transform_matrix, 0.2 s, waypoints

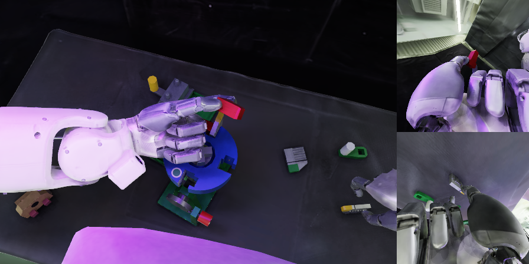R 412 -311 69, 0 1 -100, -95 -33 0, 30, tips -45 -74 199, -41 -111 199, -21 -75 99, -2 -79 92, 15 -87 82. L 415 22 367, 4 -79 61, 42 -54 -73, 20, tips -44 82 195, -43 112 197, -20 75 102, 0 77 96, 19 83 84. Camera 187 3 796, 38 9 -92, 24 -97 0
right matrix: 0.326 -0.946 -0.003 0.412 -0.945 -0.326 0.012 -0.311 -0.012 -0.001 -1.000 0.069; gripper: 0.030; thumb: -0.045 -0.074 0.199; index: -0.041 -0.111 0.199; middle: -0.021 -0.075 0.099; ring: -0.002 -0.079 0.092; little: 0.015 -0.087 0.082
left matrix: -0.908 0.418 0.036 0.415 -0.280 -0.539 -0.795 0.022 -0.312 -0.732 0.606 0.367; gripper: 0.020; thumb: -0.044 0.082 0.195; index: -0.043 0.112 0.197; middle: -0.020 0.075 0.102; ring: 0.000 0.077 0.096; little: 0.019 0.083 0.084

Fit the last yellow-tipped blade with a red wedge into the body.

right matrix: 0.317 -0.948 -0.005 0.410 -0.948 -0.317 0.003 -0.311 -0.004 0.004 -1.000 0.063; gripper: 0.028; index: -0.041 -0.110 0.199
left matrix: -0.908 0.418 0.036 0.415 -0.280 -0.540 -0.794 0.022 -0.312 -0.731 0.607 0.366; gripper: 0.000; ring: 0.000 0.077 0.095
